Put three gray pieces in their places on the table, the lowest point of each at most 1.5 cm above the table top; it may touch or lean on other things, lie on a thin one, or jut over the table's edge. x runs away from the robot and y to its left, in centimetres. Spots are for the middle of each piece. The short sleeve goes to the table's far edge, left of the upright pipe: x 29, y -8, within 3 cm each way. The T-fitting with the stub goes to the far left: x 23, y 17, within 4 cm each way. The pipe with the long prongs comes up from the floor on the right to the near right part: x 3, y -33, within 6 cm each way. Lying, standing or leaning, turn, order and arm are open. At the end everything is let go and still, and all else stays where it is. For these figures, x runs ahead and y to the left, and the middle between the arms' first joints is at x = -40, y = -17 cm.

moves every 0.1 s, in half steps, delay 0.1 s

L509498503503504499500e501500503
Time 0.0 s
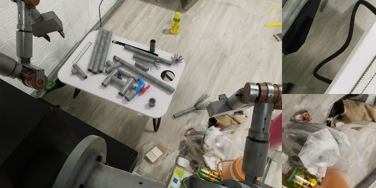C559 R582689343512596527597483518072e580665262 L388690450514596523597482516072e379671376

R505500498 L533490520509512499500e499498508
R506500496 L569478532514526496500e503494516
R503500497 L605466538519538494500e505490523
L640456535525548494500e505488527
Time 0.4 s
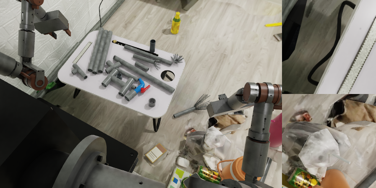C559 R582689343512596527597483518072e580665262 L403686455522593528597478495072e380670378

L670448522528558493500e507486530
L692444501530564491500e510482533
L706442472531570490500e512482534
L711448435529574491500e514478534
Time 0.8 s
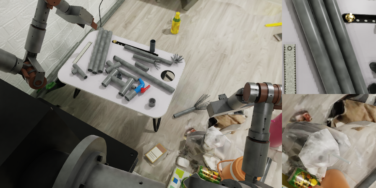C559 R582689343512596527597483518072e580665262 L446674454545584531580478444072e382666385

L707458402529574491500e515476535
L692474372526574492500e514476532
L669494347523574495500e516474533
L639514334520570496500e517472531
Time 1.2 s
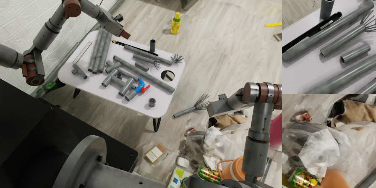C559 R582689343512596527597483518072e580665262 L489667426565575513533488406072e386661391

L610534328515566499500e516472527
L577548336512558502500e517472525
L552560349509552503500e514474522
L529568366507544504500e512478519
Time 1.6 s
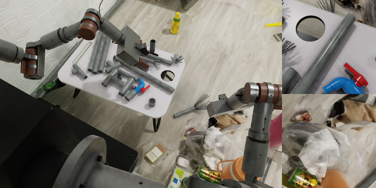C559 R582689343512596527597483518072e580665262 L508676388566574488486497401072e389655397

L511570388504536506500e509480516
L500566413504530506500e508484513
L494556437505522504500e505488510
L493542458503514503500e504492508
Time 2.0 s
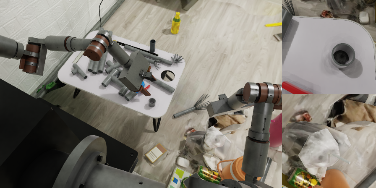C559 R582689343512596527597483518072e580665262 L509689367559577476463499407072e392651399

L494528481501508503500e501494504
L499512497e499498504
L501504504
L501502504
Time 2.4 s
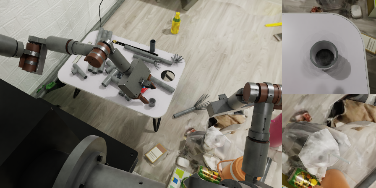C559 R582689343512596527597483518072e580665262 L508692364557578474459499409072e392650400

L501502504
L500502506
L499502504
hold
hold
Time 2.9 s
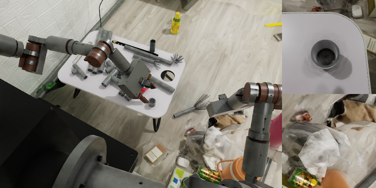C559 R582689343512596527597483518072e580665262 L508692364557578474459499409072e392650400

hold
L507514498500500500492
L512530496500500500492
L513534494500500500488e506528458
L513534494500500500490e507532449
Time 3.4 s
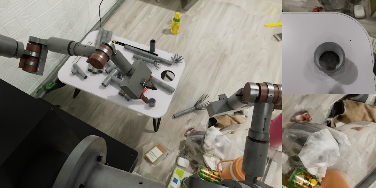C559 R582689343512596527597483518072e580665262 L511697364558578475459501409059e393651398

L509518492
L501504496
hold
hold
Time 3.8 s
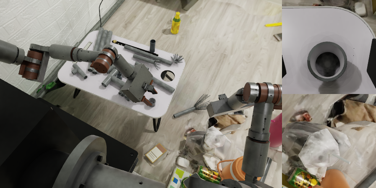C559 R582689343512596527597483518072e580665262 L511700363557578474459500409057e393655392

L503512499
L503526499
L503532497500500500494
L503532497499500502494e501518473
L501518498e500514477
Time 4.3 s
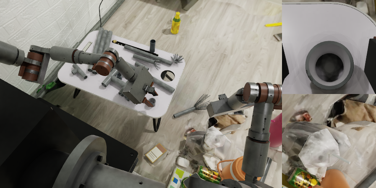C559 R582689343512596527597483518072e580665262 L513705363557578474459500409052e394656391

L499502496
hold
hold
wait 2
L500500500500500500460
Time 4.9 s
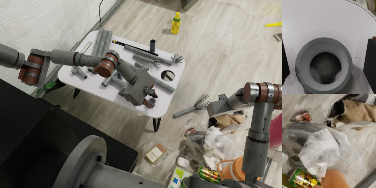C559 R582689343512596527597483518072e580665262 L512706363557578474459499409052e394657388

L502500501501500498460
L500502500500500500466
L500500500500500500466
L500500500500500500466
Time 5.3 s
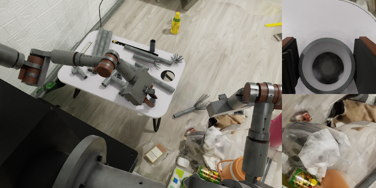C559 R582689343512596527597483518072e580665262 L512706363557578474459500409035e394657388

L500486500
L502472501
L500448500501492498490
L500426500501486498490
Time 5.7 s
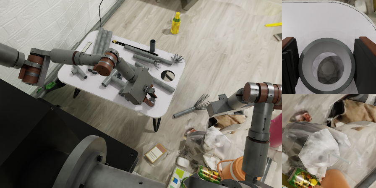C559 R582689343512596527597483518072e580665262 L512700363558578476462499407035e394657389

L498436518500482500490
L495454540500476500490
L487474574501468498490
L479490603500460500490
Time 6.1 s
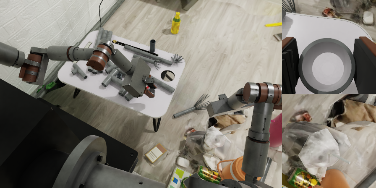C559 R582689343512596527597483518072e580665262 L511688372562577487480500402035e393657390

L474498618500458500490
L472502624500458500490
L473502626500458500490
L473502626500458500490
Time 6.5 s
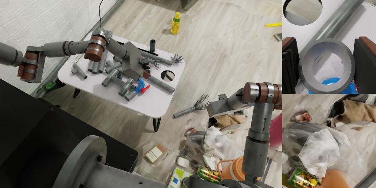C559 R582689343512596527597483518072e580665262 L506688399563578508513500401035e387658395

L472502626500458500490e484488535
L474500624500458500490e489480538
L473500628502458501490
L473498626500458500490
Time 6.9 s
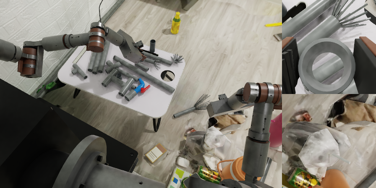C559 R582689343512596527597483518072e580665262 L499690426556578528545499411035e385656400

L473502626500458500490
L474504624500458500490
L478524602500470500490e505472527
L481540585500480500490e499476527
